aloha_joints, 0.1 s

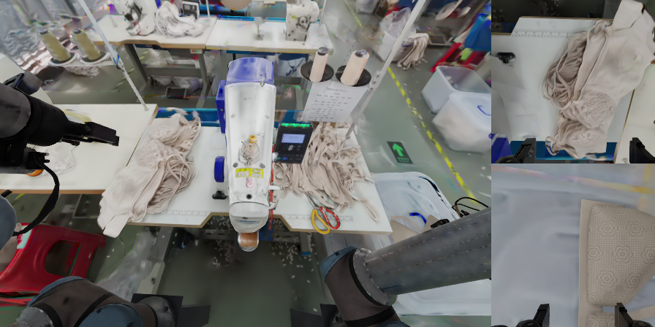R joints 19 -65 124 -148 -90 9, 285 -711 -53, -1 0 -100, 98 19 -1, 66. L joints 73 -127 112 -102 -80 -15, 370 371 412, 48 2 -88, -2 100 2, 88. Camera 79 0 745, 58 4 -81, 5 -100 -2
[1.271, -2.216, 1.960, -1.780, -1.405, -0.260, 1.00, 0.338, -1.137, 2.157, -2.580, -1.575, 0.158, 0.75]

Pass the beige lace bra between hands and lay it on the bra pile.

[1.271, -2.216, 1.960, -1.780, -1.405, -0.260, 1.00, 0.379, -1.108, 2.111, -2.563, -1.574, 0.213, 0.76]
